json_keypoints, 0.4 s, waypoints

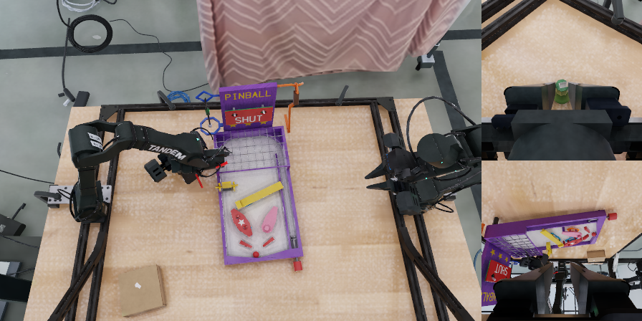R -6 -285 219, 0 72 -70, -100 1 1, 21. L 184 250 39, 55 44 -71, 62 -78 0, 16. Camera -312 22 997, 43 1 -90, -2 -100 -2
{"right": {"points": [-6.5, -370.8, 303.1, 14.2, -285.0, 219.3, -26.4, -284.6, 219.5]}, "left": {"points": [117.3, 197.2, 123.9, 194.9, 235.5, 38.8, 172.5, 263.7, 38.7]}}

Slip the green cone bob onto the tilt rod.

{"right": {"points": [-6.5, -370.7, 303.1, 13.9, -284.9, 219.3, -26.3, -284.5, 219.6]}, "left": {"points": [116.3, 196.7, 130.7, 191.9, 237.5, 45.6, 173.6, 260.5, 45.5]}}
